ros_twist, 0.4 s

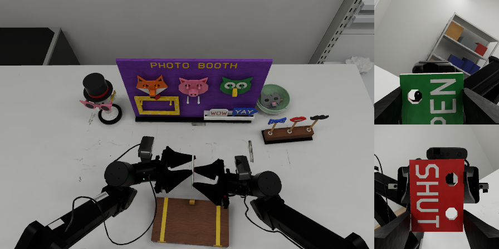R 232 -14 212, 12 97 19, 86 -1 -51, 57. L 253 3 247, 8 -98 20, -86 4 51, 57. Camera 5 0 908, 49 1 -87, 1 -100 -1

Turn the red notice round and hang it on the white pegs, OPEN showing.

right_twist: {linear: {x: 0.002, y: -0.001, z: -0.001}, angular: {x: 0.00, y: 0.02, z: -0.01}}
right_gripper: {position: 0.022}
left_twist: {linear: {x: -0.001, y: 0.002, z: 0.001}, angular: {x: 0.00, y: 0.00, z: 0.00}}
left_gripper: {position: 0.016}
